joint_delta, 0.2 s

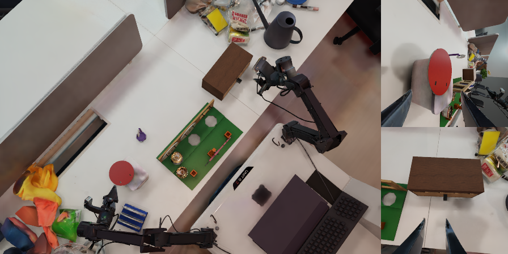R joints -20 60 64 -55 -18 -21, 281 -351 222, 64 7 -76, 11 -99 0, 28. L joints 36 130 108 -74 66 22, 437 426 128, 50 -76 -41, 1 -47 88, 68. Camera 152 249 1498, 16 -18 -97, -76 -65 0

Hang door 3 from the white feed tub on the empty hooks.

R500500500500500500501 L506515472542570428501
